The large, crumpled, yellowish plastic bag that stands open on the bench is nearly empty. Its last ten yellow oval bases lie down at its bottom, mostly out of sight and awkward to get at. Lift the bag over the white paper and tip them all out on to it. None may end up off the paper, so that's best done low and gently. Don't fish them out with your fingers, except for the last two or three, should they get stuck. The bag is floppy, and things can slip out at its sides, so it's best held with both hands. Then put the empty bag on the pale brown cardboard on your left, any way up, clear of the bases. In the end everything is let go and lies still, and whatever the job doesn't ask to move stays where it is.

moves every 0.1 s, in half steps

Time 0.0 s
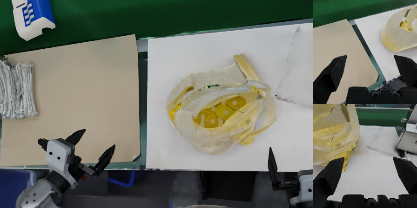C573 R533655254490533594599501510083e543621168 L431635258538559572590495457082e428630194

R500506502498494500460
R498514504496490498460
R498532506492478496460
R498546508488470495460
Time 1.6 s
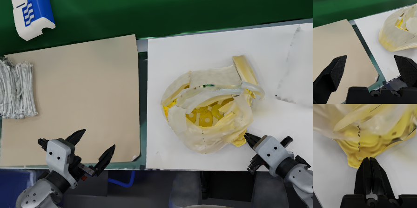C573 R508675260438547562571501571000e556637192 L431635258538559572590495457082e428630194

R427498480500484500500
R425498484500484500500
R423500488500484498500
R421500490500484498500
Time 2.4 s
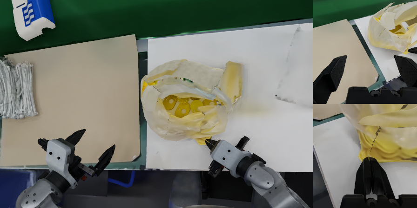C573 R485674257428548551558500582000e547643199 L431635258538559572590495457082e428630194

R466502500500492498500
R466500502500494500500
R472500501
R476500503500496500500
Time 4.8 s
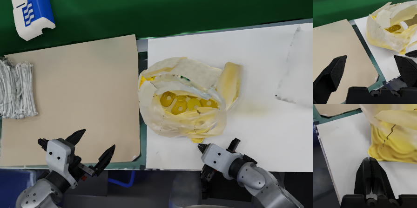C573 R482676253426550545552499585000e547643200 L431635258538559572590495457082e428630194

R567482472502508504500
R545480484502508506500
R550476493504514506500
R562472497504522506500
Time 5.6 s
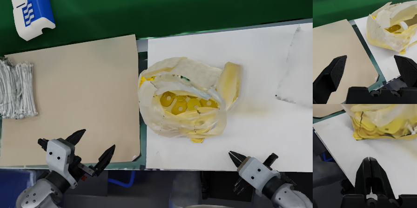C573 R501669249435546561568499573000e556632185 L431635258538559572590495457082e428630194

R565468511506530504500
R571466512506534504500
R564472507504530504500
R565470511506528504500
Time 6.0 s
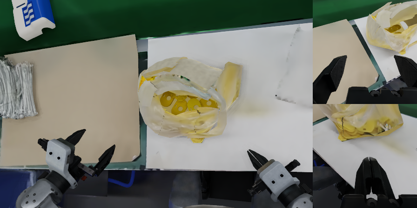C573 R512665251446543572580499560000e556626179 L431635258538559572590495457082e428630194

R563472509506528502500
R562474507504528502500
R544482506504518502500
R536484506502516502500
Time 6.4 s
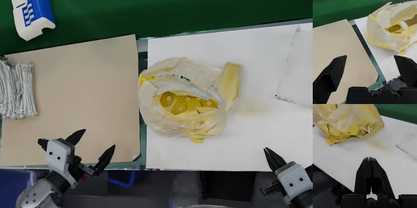C573 R520661252455540580587499549000e556622175 L431635258538559572590495457082e428630194

R534488502502514500500
R536490500500514500500
R530490500500512500500
R526490501500510500500
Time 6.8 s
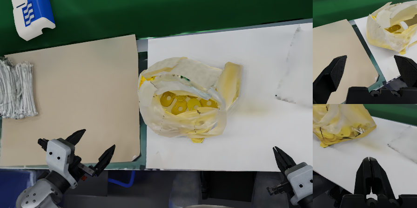C573 R525659252461539583590500543000e556620174 L431635258538559572590495457082e428630194

R520494499500508500500
R520494499500508500500
R522494499500508500500
R524494499500510500500
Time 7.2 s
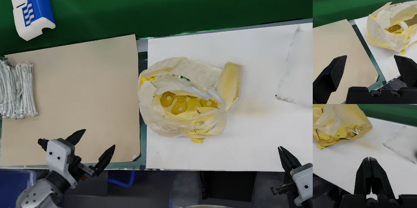C573 R527658252464539585592500539000e555619173 L431635258538559572590495457082e428630194

R518494499500508500500
R512498499
R508498498
R508500498
R506500498
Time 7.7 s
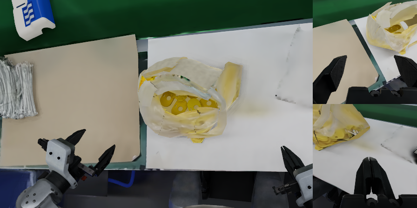C573 R528658253466539586593500537000e555619173 L431635258538559572590495457082e428630194

R506500498
R506500498
hold
hold
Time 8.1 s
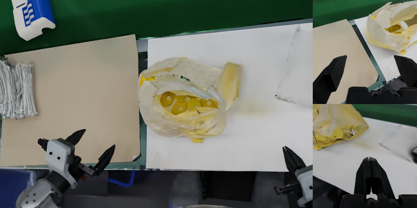C573 R529658252467539586593500536000e555618173 L431635258538559572590495457082e428630194

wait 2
Le500500500
L502502504500500502500e498500502
L503502510502502504500e498500502
L507504518504504506500e496498504
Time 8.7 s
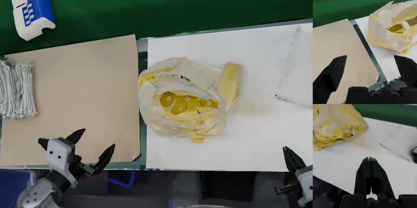C573 R529658252467539586593500536000e555618173 L431636259536559572590496457082e428630195

L511504523506506508500e494498506
L514504529507508510500e492498508
L518504533509508510500e493496512
L522502539511508511500e491496513
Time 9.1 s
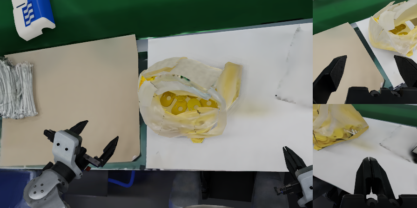C573 R529658252467539586593500536000e555618173 L433637264535558573589503455082e427629196

L526502541513508509500e493498512
L530500544515508509500e491496515
L534498544516508507500e491496515
L541496546518506505500e491494515
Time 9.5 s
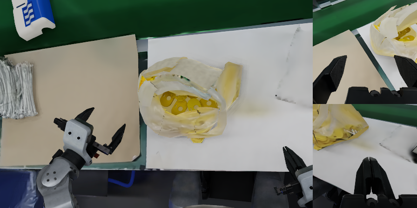C573 R529658252467539586593500536000e555618173 L437637272534554577587512453082e426629198

L543492546518506503500e491494517
L546490544520504501500e491494517
L546488542520502499500e491494517
L548488537518498495500e491496517
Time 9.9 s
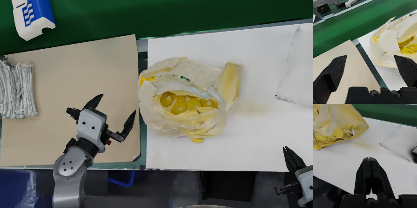C573 R529658252467539586593500536000e555618173 L443636279533546582587518454082e424628200

L546488536518496493500e491494519
L544490530515494489500e493494516
L539490526513492487500e493494514
L537490524511490485500e493494516
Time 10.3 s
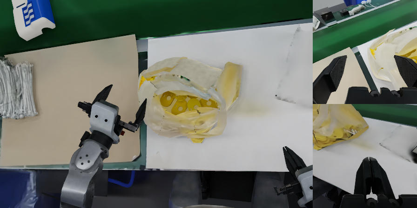C573 R529658252467539586593500536000e555618173 L449636285531538587590517460082e422627203

L531494518507486486500e493494516
L527498515503484486500e493494514
L521502509501482486500e495494514
L516506507499482486500e495494512
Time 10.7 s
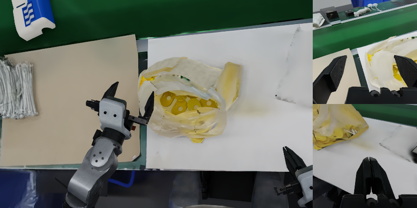C573 R529658252467539586593500536000e555618173 L452637287524536590595511471082e421626206

L510510503497482486500e495494510
L508510502495482488500e495494512
L504512498493480488500e497496510
L502512496493482490500e497496510
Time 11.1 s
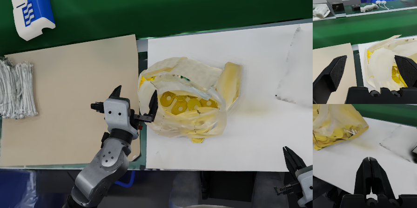C573 R529658252467539586593500536000e555618173 L453640287515538591598504482082e420625207

L500512494494484492500e496496508
L500510496494486494500e496496508
L500508496496488494500e498498508
L502504498496492496500e498498506
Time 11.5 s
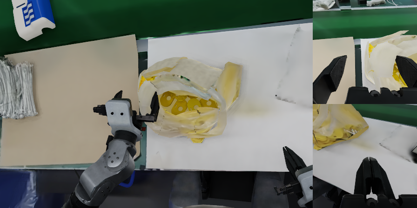C573 R529658252467539586593500536000e555618173 L452643286508542590600501491082e420624208

L502500498e498498504
L504496500e498498504
L504494500
L504492502
L504492502
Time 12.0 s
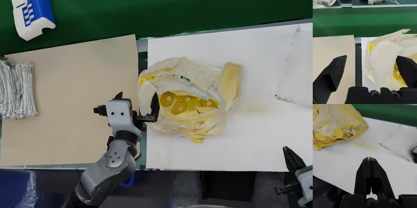C573 R529658252467539586593500536000e555618173 L452643286506544590600500493082e420624208

L504492502
L504492502
L502494502
L500496502
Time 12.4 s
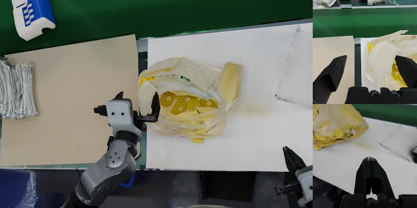C573 R529658252467539586593500536000e555618173 L452643286507543590600500492082e420624209

hold
hold
L498510504498498500477
L496524506494496500477
L496536508492494500487
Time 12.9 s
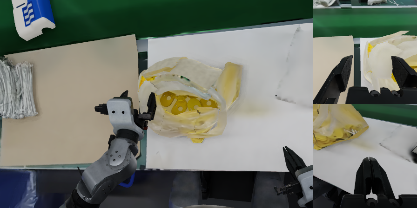C573 R529658252467539586593500536000e555618173 L452644287507544590600499493060e420625210

L492542506490492501500
L492542506490492503500
L492542506488494503500
L494540508488494503500
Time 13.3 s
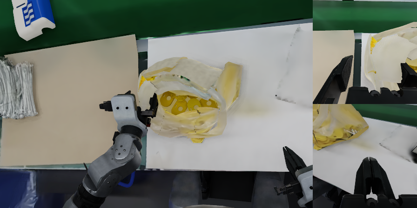C573 R529658252467539586593500536000e555618173 L452650288504548588600499497060e422628212

L494542508488492501500
L496542508488492501500
L496542508486492503500
L496536506488494503500
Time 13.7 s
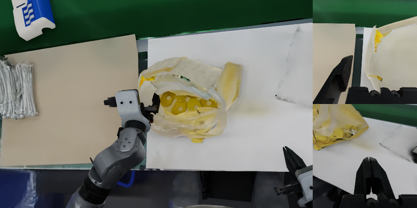C573 R529658252467539586593500536000e555618173 L451655290500553585600499501060e424630215

L498536504482490501500
L498540504478486501500
L502530502482490499500
L500526494486496501460
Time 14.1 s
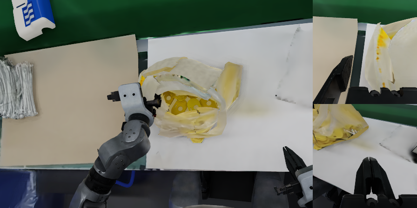C573 R529658252467539586593500536000e555618173 L451659292494559581600499508054e426633219

L497520490490500503460
L502510494496502500460
L502506496498502500472
L500508494496500502484
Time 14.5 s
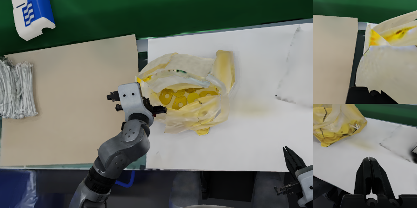C573 R529658252467539586593500536000e555618173 L451658293494559581600498509006e426633219

L499516490492502504495
L500516492494500502495
L500516492494500502495
L502502492494506500495
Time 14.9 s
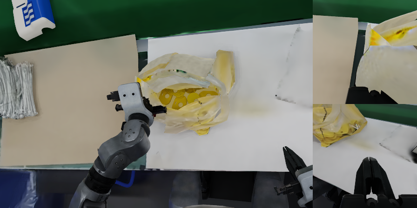C573 R529658252467539586593500536000e555618173 L451658293494559581600498509005e425632220

L506492494494512496495
L510464495495522490495
L514438501499528482496
L516418507503532478496
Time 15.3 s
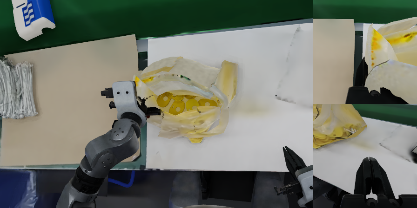C573 R529658252467539586593500536000e555618173 L451653292506562579600495496004e421626220

L519414509503532474496
L516430507501526478496
L510442507501518484496
L506462508503510488496
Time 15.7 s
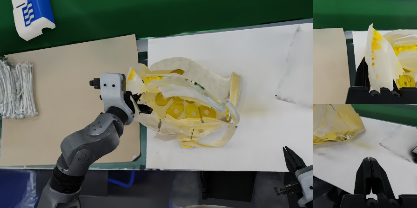C573 R529658252467539586593500536000e555618173 L453643292523561576597485482004e418619221

L502478506504504494496
L500488506
L498492504
L500492504
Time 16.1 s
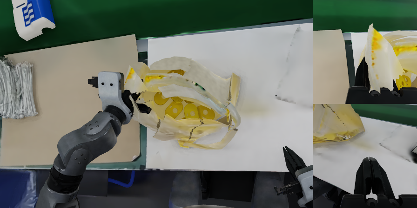C573 R529658252467539586593500536000e555618173 L453642293525560576597484480004e418618221

L500492504
L498494504
L498494504
L500496502
hold
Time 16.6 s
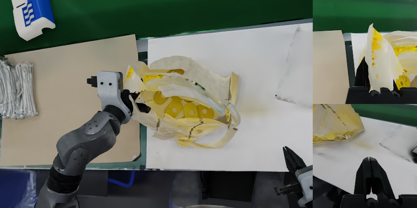C573 R529658252467539586593500536000e555618173 L453641293525559576597484481004e418618221

hold
hold
hold
hold
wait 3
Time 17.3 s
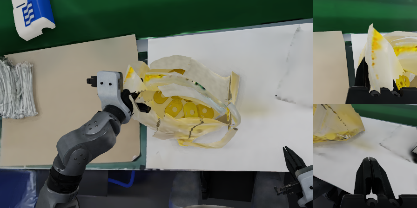C573 R529658252467539586593500536000e555618173 L453641293525559577597484481004e418618221

hold
hold
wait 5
L498512502500500502496
L496524502500498506496
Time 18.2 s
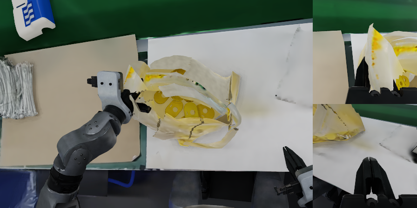C573 R529658252467539586593500536000e555618173 L454642293526559576597483481004e418619221

L494534504501498510496
L492538504501498512496
L492538502501500514496
L494534502501500512496
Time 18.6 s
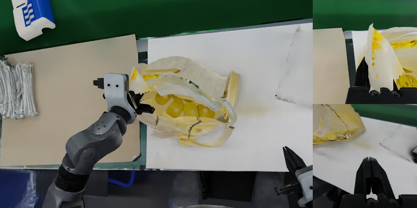C573 R529658252467539586593500536000e555618173 L453647294522560577597488481004e419621221

L492534502501498512496
L492536502499498512496
L492534502501498512496
L492532502501500510496
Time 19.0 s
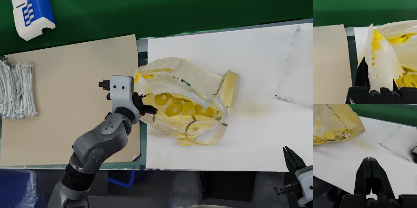C573 R529658252467539586593500536000e555618173 L453652294518561577598493482004e420624221

L494526504501500510496
L494526502501500510496
L496526500501500510496
L494522500500500508496
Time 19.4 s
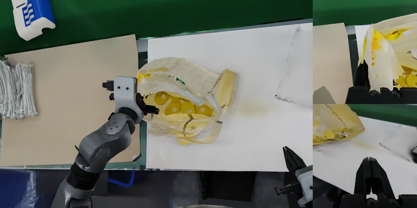C573 R529658252467539586593500536000e555618173 L452656294516561578598497482004e421625221

L494518500498500506496
L496512498498500504525
L498508498500500504525
L500504500500500504519
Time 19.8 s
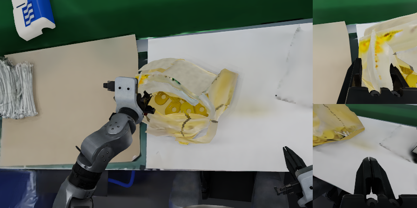C573 R529658252467539586593500536000e555618173 L452657295515561577598498483027e421626221

hold
L500504498
hold
hold
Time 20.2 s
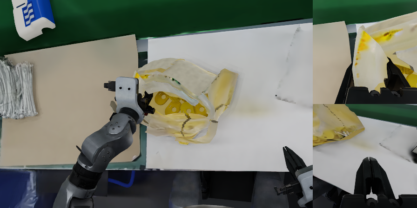C573 R529658252467539586593500536000e555618173 L452658295515562577598499482028e421626221

L500506498
L500510498496500500500
L500512498
L500514496
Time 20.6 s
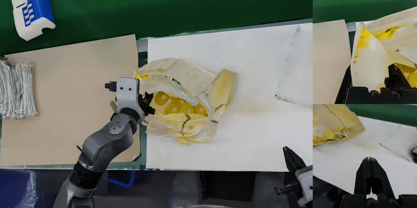C573 R529658252467539586593500536000e555618173 L452659294514563576598499482028e421626221

L500512498496498500500
L498510498
L498512498496498500500
L500510498
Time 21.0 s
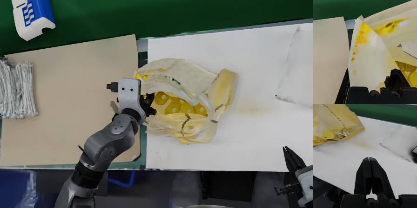C573 R529658252467539586593500536000e555618173 L452661294514564575598499483028e422627221

L498512498496498500500
L498510500
L498510500496498500500
L500510500
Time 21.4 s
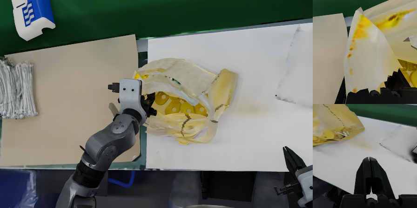C573 R529658252467539586593500536000e555618173 L452662293513566574599499483028e422627221

L500510500496500500500
L500510498
L498506500
L498504500
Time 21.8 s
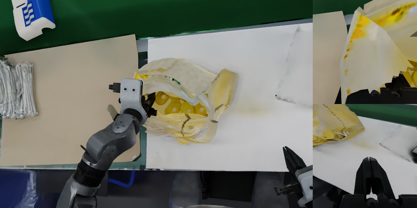C573 R529658252467539586593500536000e555618173 L452664293513567574599499483028e422627222

hold
hold
hold
L500502500498498500471
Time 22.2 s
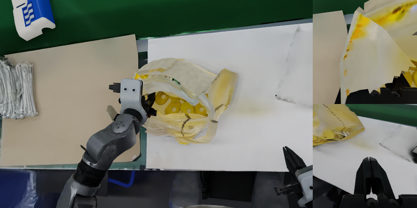C573 R529658252467539586593500536000e555618173 L452664293513567573599500483022e422627222

L500500500498498500471
L500500500498498498484
L502504496498502498494
L504506494496502498495
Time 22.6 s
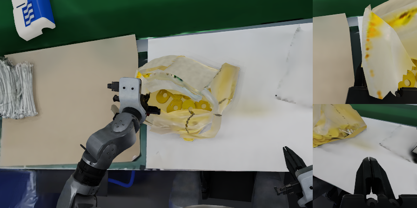C573 R529658252467539586593500536000e555618173 L451663294511566575599501485005e422627222

L504508494496502498495
L504508494496502498495
L506494496496506496496
L510478497496510494496
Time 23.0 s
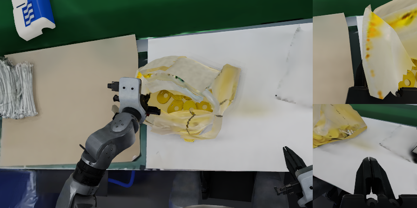C573 R529658252467539586593500536000e555618173 L451663294514567573598499483005e422626223

L516448501495520488496
L519418509497526484496
L519398515499530480496
L521398513499528478496
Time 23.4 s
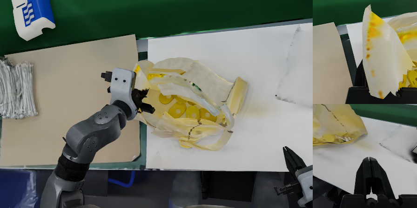C573 R529658252467539586593500536000e555618173 L455651294531568567594490467005e419619226

L515418511499522482496
L513434509499516486496
L504460508502508492496
L498476508
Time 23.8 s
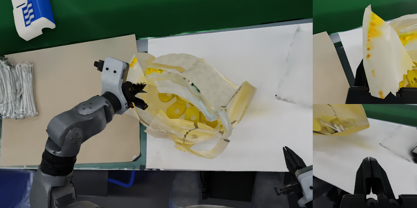C573 R529658252467539586593500536000e555618173 L457643294542567561589482458005e418613229

L496486508
L495486510
L495486510506496502496
L495486510506496502496
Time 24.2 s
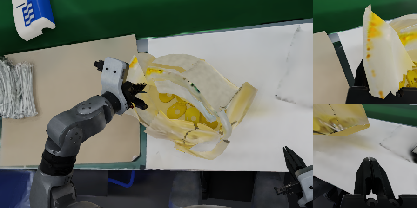C573 R529658252467539586593500536000e555618173 L457643295542567561589482458005e418613229

L494486508
L500488506
L500492504
hold
